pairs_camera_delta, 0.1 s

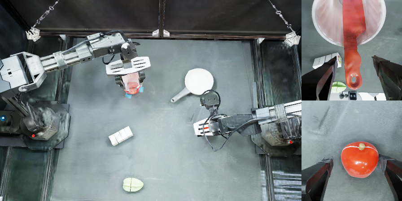R 229 112 1005, -2 13 99, 99 -16 4, 66. L -69 -55 939, 8 51 86, 98 -20 3, 52. Camera 1028, -1 -30 -95

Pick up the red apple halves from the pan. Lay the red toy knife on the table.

R: position x=+6 y=-2 z=+6 rotation rx=+0.0 ry=+1.2 rz=+0.4 | L: position x=-1 y=+13 z=+15 rotation rx=-0.6 ry=-0.8 rz=+1.3 grip=-1
